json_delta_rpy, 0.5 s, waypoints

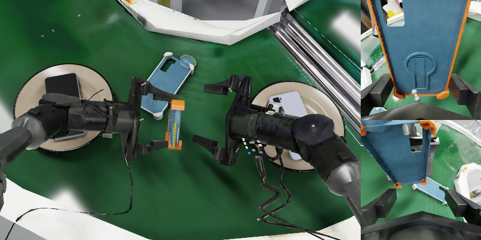R 338 -15 185, 32 78 -54, 90 -7 43, 83. L 333 57 140, 26 -89 -37, -89 -7 -45, 79. Camera 11 8 871, 41 3 -91, 14 -99 3

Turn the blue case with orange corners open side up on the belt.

{"right": {"position": {"x": -10.3, "y": 3.9, "z": 8.1}, "rotation": {"roll": 1.4, "pitch": 0.2, "yaw": 2.2}}, "left": {"position": {"x": 6.2, "y": -4.6, "z": 9.2}, "rotation": {"roll": -4.1, "pitch": 1.3, "yaw": 1.1}, "grip": 0.80}}
